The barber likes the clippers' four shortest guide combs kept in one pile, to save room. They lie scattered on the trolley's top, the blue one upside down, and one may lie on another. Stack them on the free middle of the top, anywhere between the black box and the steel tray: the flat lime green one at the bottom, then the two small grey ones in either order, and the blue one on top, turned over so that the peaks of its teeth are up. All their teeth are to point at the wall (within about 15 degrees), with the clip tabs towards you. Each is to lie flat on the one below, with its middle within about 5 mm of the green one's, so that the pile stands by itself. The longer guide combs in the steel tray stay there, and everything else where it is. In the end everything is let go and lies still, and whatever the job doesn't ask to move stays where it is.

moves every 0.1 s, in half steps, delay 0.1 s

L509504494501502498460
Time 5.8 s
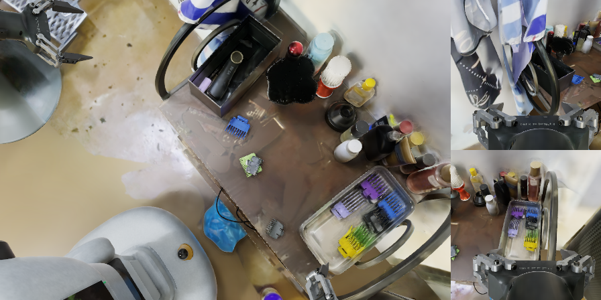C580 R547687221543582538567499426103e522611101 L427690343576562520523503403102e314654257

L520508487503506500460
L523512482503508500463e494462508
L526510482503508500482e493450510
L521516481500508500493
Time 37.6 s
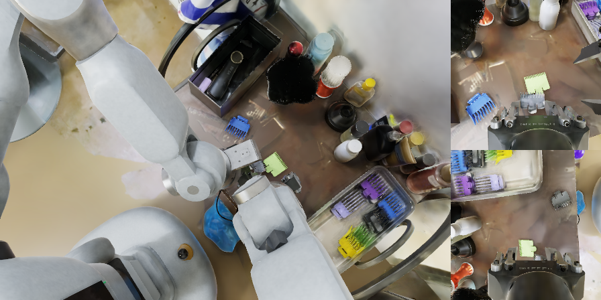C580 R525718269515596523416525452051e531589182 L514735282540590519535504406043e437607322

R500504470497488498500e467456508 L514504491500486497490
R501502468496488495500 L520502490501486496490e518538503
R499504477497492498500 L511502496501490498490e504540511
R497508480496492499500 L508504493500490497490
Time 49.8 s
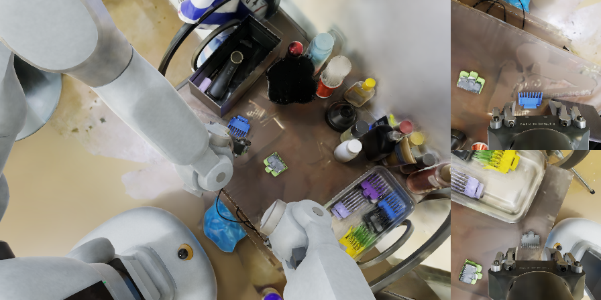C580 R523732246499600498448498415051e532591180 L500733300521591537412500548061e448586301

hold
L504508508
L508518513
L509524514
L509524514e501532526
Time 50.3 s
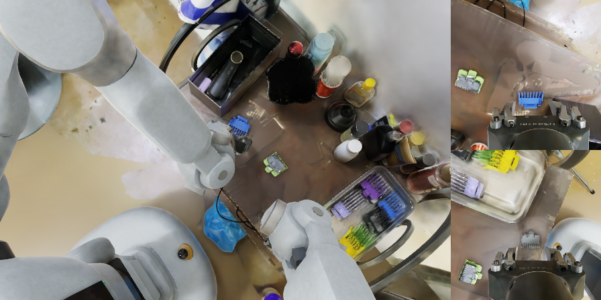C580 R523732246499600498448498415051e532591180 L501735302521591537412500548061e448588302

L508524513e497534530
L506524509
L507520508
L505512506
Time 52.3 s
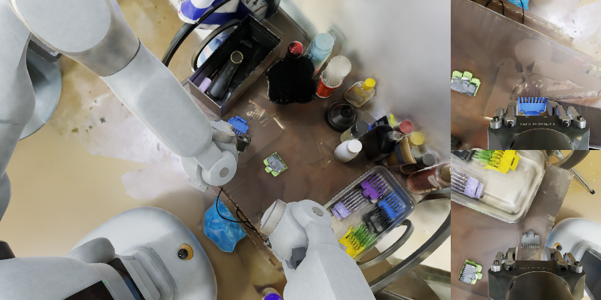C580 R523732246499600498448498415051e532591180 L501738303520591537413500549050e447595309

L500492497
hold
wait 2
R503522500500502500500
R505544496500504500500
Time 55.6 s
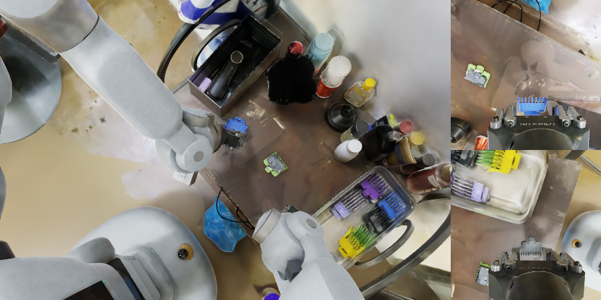C580 R525733251506599511438512422038e537596176 L501734301534590528413518546050e432594318

R503496527510506493490 L488498499490498487490
R503496522509506494490 L491498498491498488490
R498498523507506498490 L493498500494500491490
R497498525506508499490e488492523 L493498500494500491490
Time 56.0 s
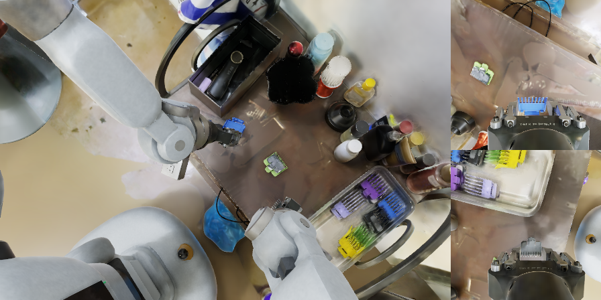C580 R526732257510598518435520427038e536596178 L499733301541588522415529544050e423596322

R500498530506508499490e484486528 L493500500493500490490
R507496530505506496490 L491500498493500492490
R507496530507508498490 L491500498493500492490e474504508
R502496531506508499490 L496498499493500490490
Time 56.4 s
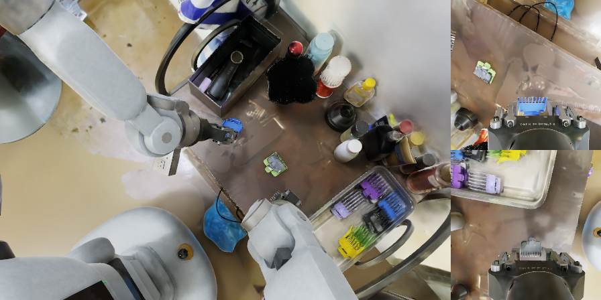C580 R526731262512597521431523432038e534595181 L498732301547586518417537542050e416598325

R500498530506506499490e489494524 L493500500493498492490
R501498518508530506490e495502514 L487498498487498483490
R505500504509554512490 L484496495480500473490
R504500501510572517490 L471502496474498471490
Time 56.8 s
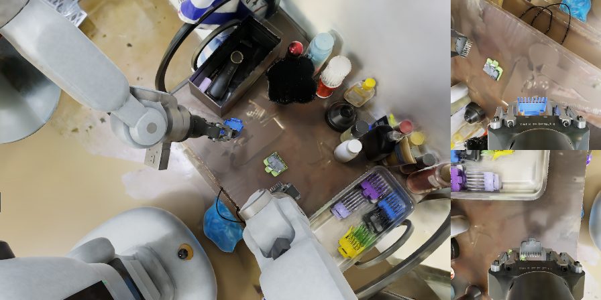C580 R527730266513596524419524446038e534596183 L497731301557581512422550538050e405601328

R499504502512580521490e511518496 L474500495474498471490
R499502504513582522490e500504503 L481504499465474484490
R506498502511582518490 L492504501455454497490
R505498504513582520490 L506496499447442498490e432572502
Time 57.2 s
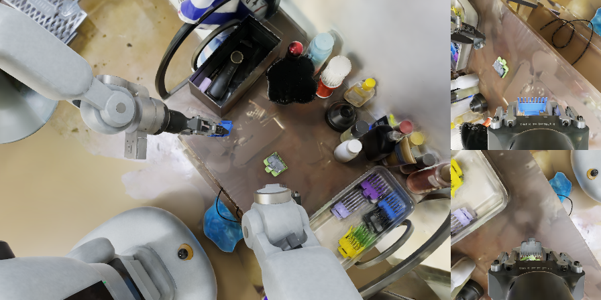C580 R528731265512596524401512504038e537600181 L493731300568573502428567514050e383612331

R500502503515582521490 L504498501441434496490e436574500
R502502501511574518490 L502498501440432498490
R502502501510564517490 L500498503440434498490
R502500514506538509490 L504498505460456497490
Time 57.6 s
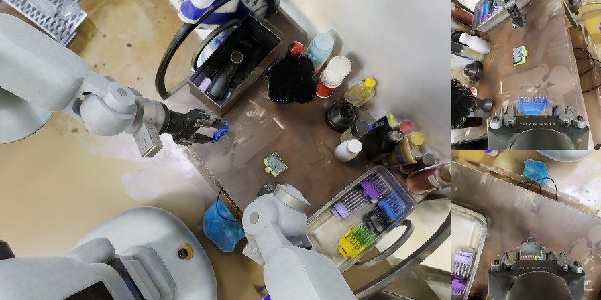C580 R528731263513596526419495558038e540604179 L493731300568573502437560450050e372625331

R503500522500516503490 L501502506480476500490
R502498531499508502490 L503500502486482499490
R503498532499508502490 L500500503486484499490
R503498532499508502490e504526518 L499502502486484499490
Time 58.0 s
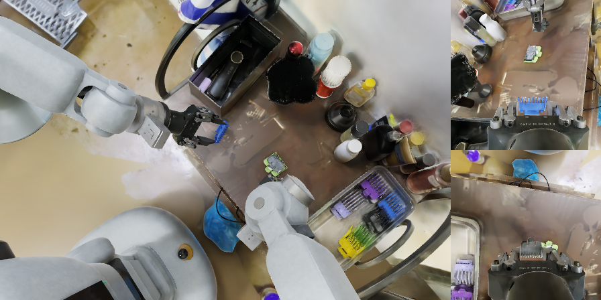C580 R529730267513596525428492569038e540607181 L493731300568573503450549428050e370628331

R502498531499506502490e505530516 L500500503486484499490
R498502523500504503490 L500500503490488500490
R501502523498506503490 L498500503492494494490
R501502526492508504490 L493500500493498490490
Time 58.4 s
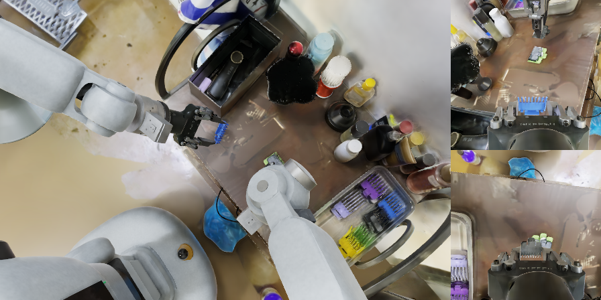C580 R529730272513596523432492572038e540611185 L493730300569573502458542420050e368629330

R502500531492508504490 L487506500490500490490
R503498530495508504490e501534523 L490504500490500490490
R504500525495508504490e505540516 L491504506493498492490
R501502523496506505490 L492504501495500494490
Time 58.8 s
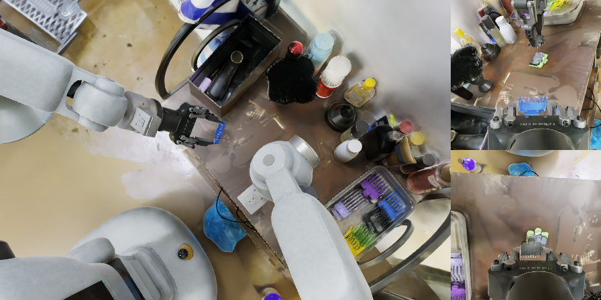C580 R529730277511598518436494577038e539614190 L492730300574567498462540417050e360633327

R500504520495508504490 L490504500492500491490
R500506517490508503490 L490504500490500490490
R500506517490506503490e497538525 L489506502490498490490
R503504517492506504490e500542517 L489504502492498491490
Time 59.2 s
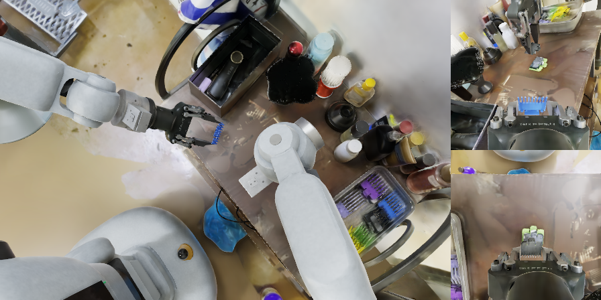C580 R529730280510599512440496580038e538618195 L491730300579561494464537414050e354636324

R498506516494508505490 L489506502493500492490
R500504513495506504490 L493504502495500494490
R500502507 L490506503492500491490
Re505522496 L488504499488500489490
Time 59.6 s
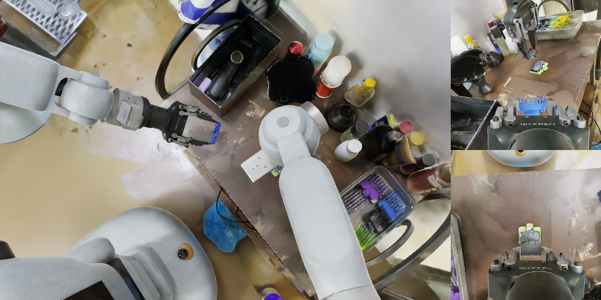C580 R530730283508599508444498583038e538623198 L490729300583555491467535412050e350638321

Re506524495 L485510504488500489490
R496504499 L486506502488500489490
L488508503492500494490
L489508502492500491490
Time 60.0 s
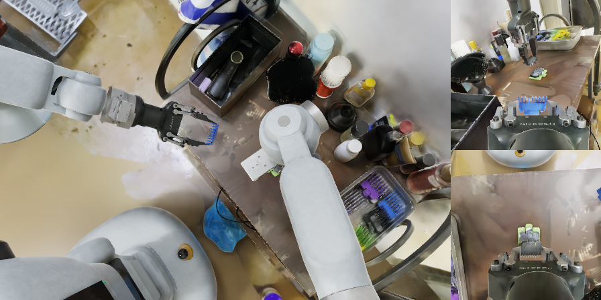C580 R529731283507599507444498583038e538625198 L488729299587546486469530410050e348638320

L490504500487500488490
L486510502486500489490
L489508502488502489490
L488510503485502484490
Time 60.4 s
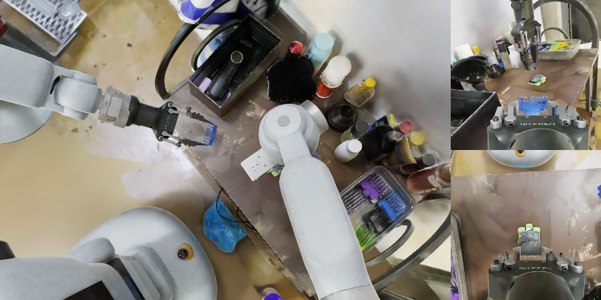C580 R529731283507599507444498583038e538626198 L487728299591536481471524407050e352637322

L488508503478502479490
L486516505486502489490
Re504510495 L489518504
Re502510497 L496508502
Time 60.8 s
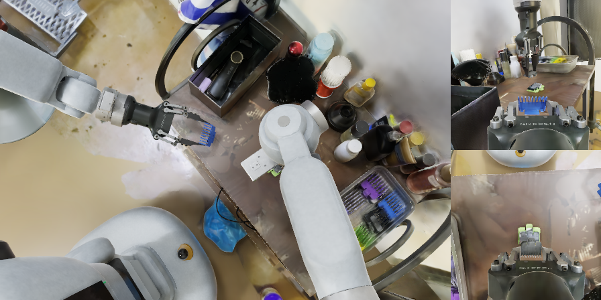C580 R529731283507599507444498583038e538626198 L485729299594523477472517405050e364634329

hold
hold
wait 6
R496518495
R493534490
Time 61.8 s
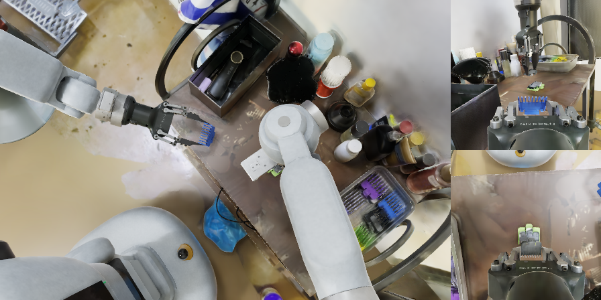C580 R529731283507599507444498583038e538627197 L485729299594523477473517405050e365634329

R490540487
R491536488
R495524494
R496518495
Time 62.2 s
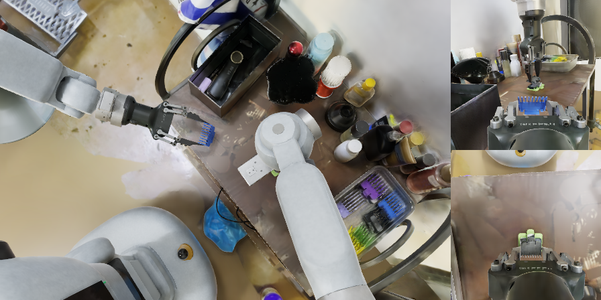C580 R528737281507599507444498583038e539630197 L485729299594523477473517405050e365634329

R500510497
R498508499
R500504500501500498514
R500504500501500498511
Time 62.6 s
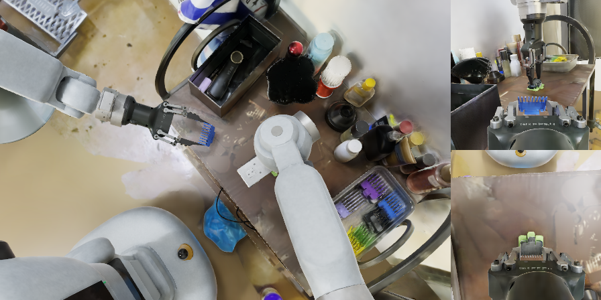C580 R528739281507599507444498583039e539631197 L485729299594523477473517405050e365634329

R498502499500500500507
hold
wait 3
R498486499
R497470498
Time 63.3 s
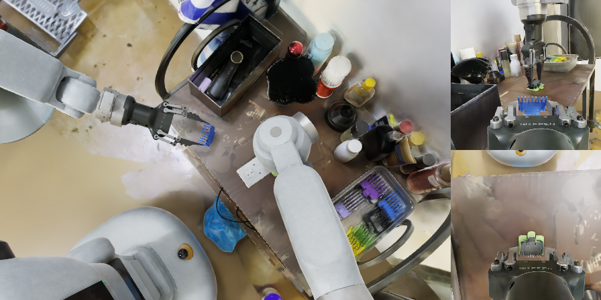C580 R528739281508599507444498583047e539631197 L485729299594523477473517405050e365634329

R497444498
R496426499
R498450503
R501480506
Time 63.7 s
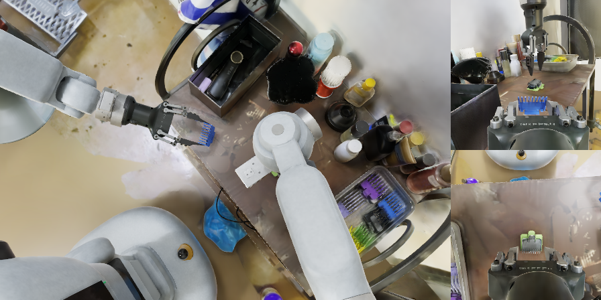C580 R527730280507599507444498583047e539626195 L485729299594523477473517405050e365634329

hold
hold
R496498502506484502515
R492496504511470506515
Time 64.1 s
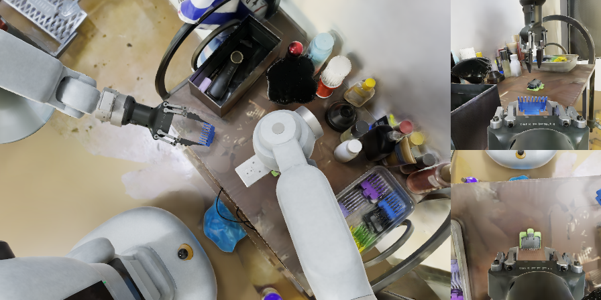C580 R527729280507599509442497581049e540625194 L485729299594523477473517405050e365634329

R489498502511464506511
R485502504512464504500
R476506505515464504500
R475510504515466504500
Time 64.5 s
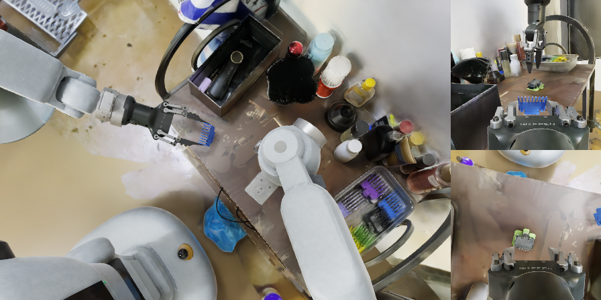C580 R525729283501598519424489563061e542626188 L485729299594523477473517405050e365634329

R472512504513466502500
R472514504513464502500
R471514506513464502500e504492485
R472514504513466502500e501482488
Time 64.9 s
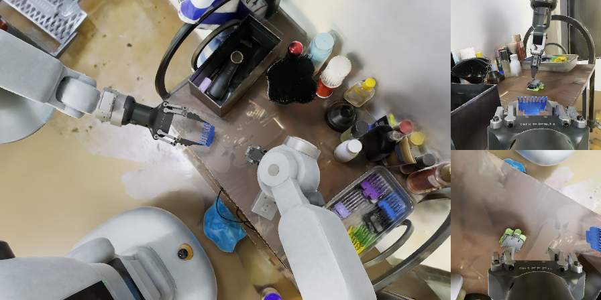C580 R519731285493596529410482540062e544629183 L485729299594523477473517405050e365634329

R479512505514464498500
R478512503516466499500
R473514503514466501500e498478496
R470514503514466501500e494464508
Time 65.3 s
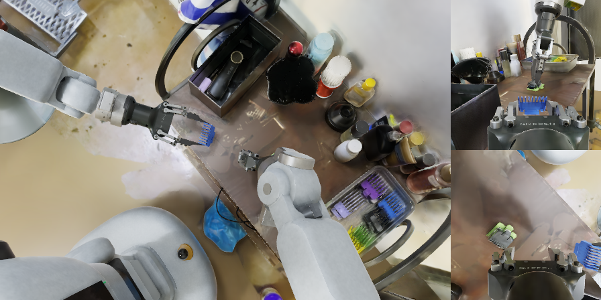C580 R514734288485592537403478513062e545628180 L485729299594523477473517405050e365634329

R484508505514466495500
R479508505515466496500
R477508508517466497500
R478510503514466498500e494482511
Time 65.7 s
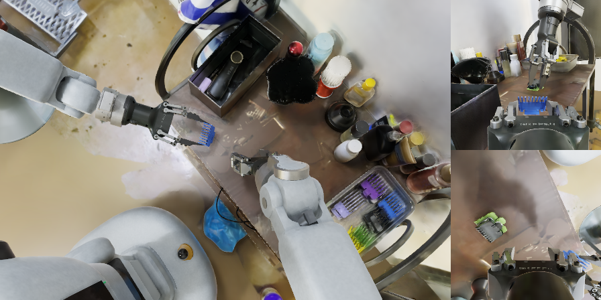C580 R509735291476587542403481485062e545625181 L485729299594523477473517405050e365634329

R481506506514466498500e494480515
R488502509515466496500
R488500509516468499500
R486500509516468499500
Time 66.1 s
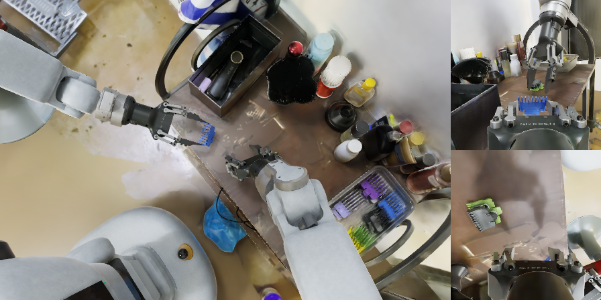C580 R503735292465582545410485459062e544624182 L485729299594523477473517405050e365634329

R486498509516466499500
R486496509516466499500
R490492510517468500500
R490492510516466502500
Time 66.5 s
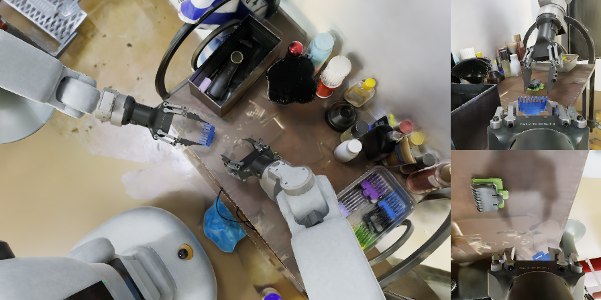C580 R499733294454577544424491436062e544624184 L485729299594523477473517405050e365634329

R493490510516466502500
R496488512516468502500
R497486510516468505500
R497484510518468506500e498532513
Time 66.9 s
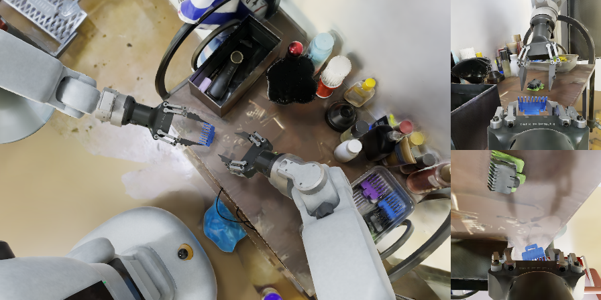C580 R495730296441570540443498418062e543627187 L485729299594523477473517405050e365634329

R499484512518470506500
R498484513520470507500
R499486512521472508500
R502490511520472510500
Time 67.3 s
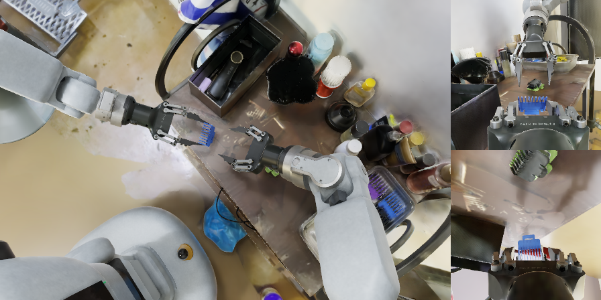C580 R493726297428561533464508407062e542633190 L485729299594523477473517405050e365634329

R504498508511484506500
R506502509
hold
hold
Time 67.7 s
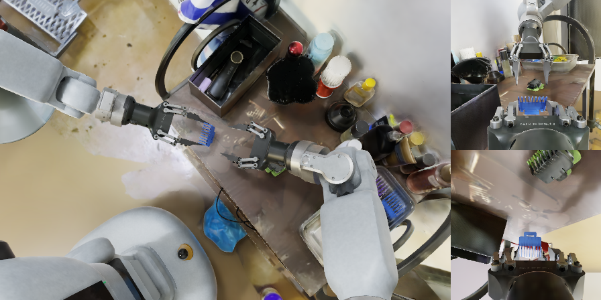C580 R493725297423557530473513405062e541639193 L485729299594523477473517405050e365634329

hold
R480508510
R466516515
R460518513
R468516509497500500500
R475514507
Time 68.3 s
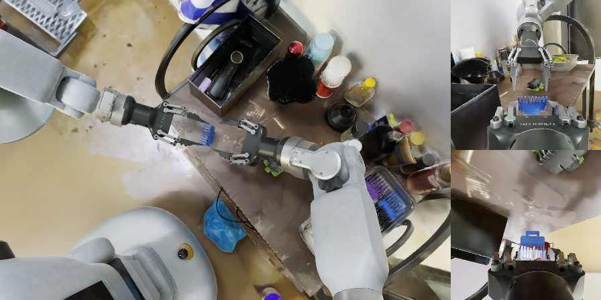C580 R488727300423556531472514405062e540640195 L485729299594523477473517405050e365634329

R480516503
R486516502
R489516502
R493514502
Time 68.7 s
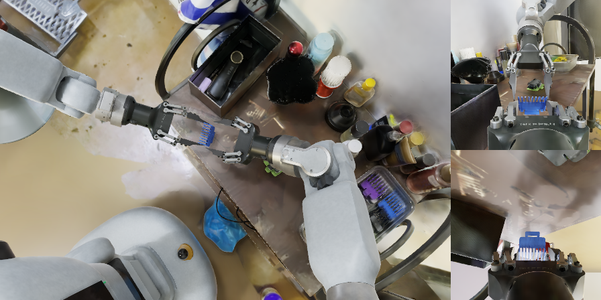C580 R485729301423556530472513405062e539641197 L485729299594523477473517405050e365634329

R494512501e498516499
R497508500e501514496
R499506502
R503510500
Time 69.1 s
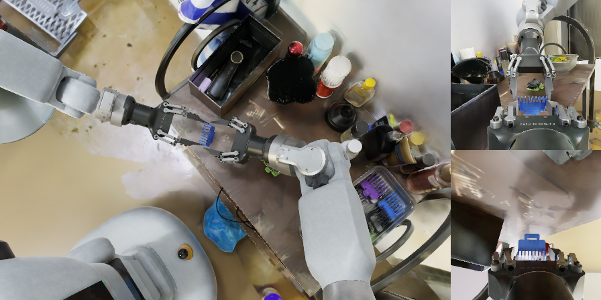C580 R483731302423557530473513405062e539644197 L485729299594523477473517405050e365634329

R503508500498500499477
R500504500498500499477
R500502500498500499483
R500502500498500499489
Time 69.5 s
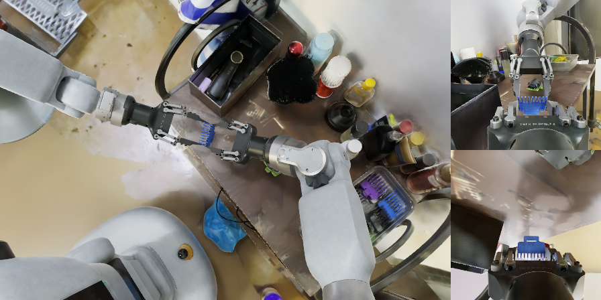C580 R484732302423557530472513405050e539644197 L485729299594523477473517405050e365634329

R500502500500500500489
R500502500500500500489
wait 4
L500498500500500500514
L500498500500500500513
L500500500500500500510
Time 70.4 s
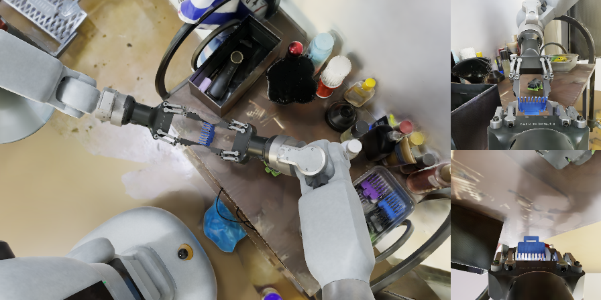C580 R484732302423557530472512405050e539644197 L485729299594523477472517405055e365634329

hold
hold
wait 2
R508492496 L489498504
R518486493 L478494506
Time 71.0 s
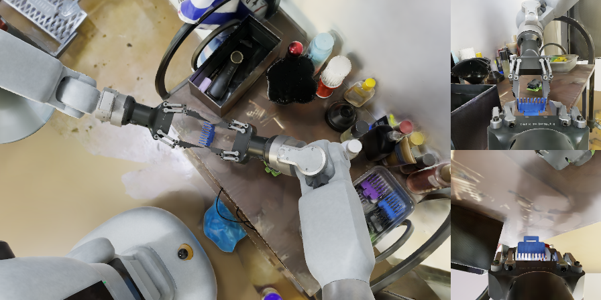C580 R484733301423557529472512405050e539644197 L484729299594523477472517405062e363634328

R526480492 L472494507
R520484497 L485494504
R513490500500504493490 L491488508
R510492500500506487490 L492482511
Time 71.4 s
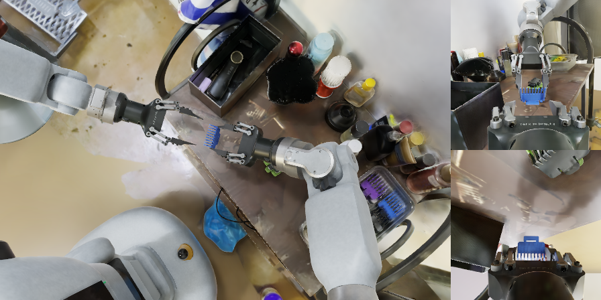C580 R487731300424558530472512405050e540642195 L480728301594524477472517405062e354636323

R512492494500506487490 L491476518
R512494494500508487490 L493474520
R512496494498506489490 L493476517
R517492490498506486490 L497486510
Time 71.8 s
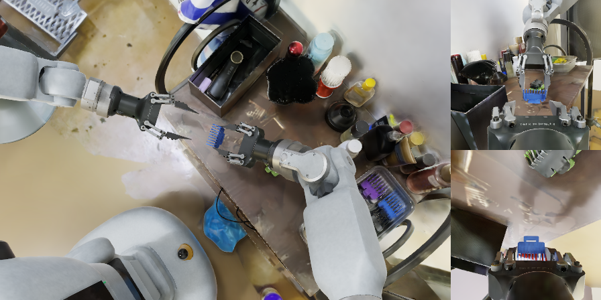C580 R489730300431564533468514406050e541636193 L478725304594524476472517405062e343640316

R526492489497510483490 L500496503
R528490486497512480490
R518492489498508486490
R516492489498506489490 Le487514488
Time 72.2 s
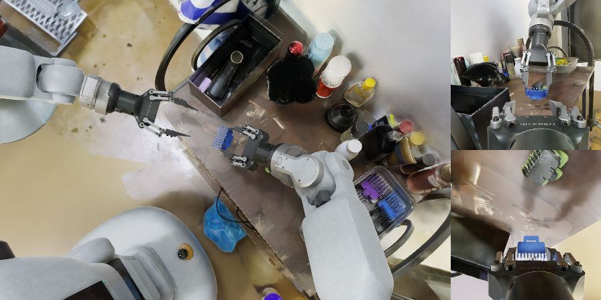C580 R494730298442573537463517409050e542629190 L478723304594524477472517405062e341641314

R526494489495508486490 Le485518484
R531490488495508484490e505480479
R530490490496508485490e507486478
R523488492497508488490
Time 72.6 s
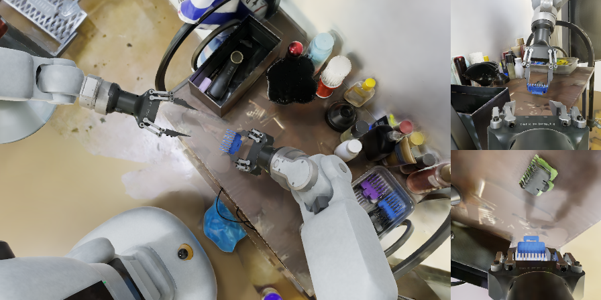C580 R499730296452579537460517410050e543624187 L477723304594524477473516405062e339643312

R524490491494508488490 Le485520484
R529490491494508488490 Le483522480
R530492490492508487490
R520492493494506491490
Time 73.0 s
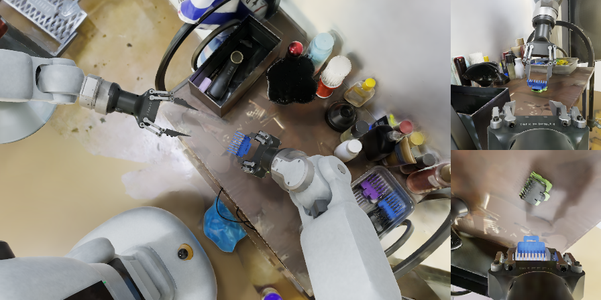C580 R505729294461585536456517412050e543621185 L478723305594523477473517405062e338645310

R507492498490528507490e506508489
R500496500479552522490e509524484 Le484522481
R497498500473566530490 Le482526477
R498498503471574533490
